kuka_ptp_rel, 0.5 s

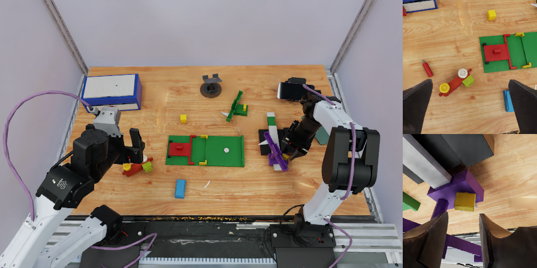R joints -5 98 67 -60 -9 29, 267 -282 72, -1 17 -99, -56 -81 -13, 37. L joints -31 34 51 -45 -17 -14, 206 233 257, 87 -18 -46, -16 -98 7, 90. Camera -196 -4 958, 52 2 -85, 1 -100 -2

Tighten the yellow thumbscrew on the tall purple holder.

R: PTP_REL {A1 -0.02, A2 0.13, A3 -0.11, A4 0.21, A5 0.00, A6 -0.05}
R: GRIP(38.0)
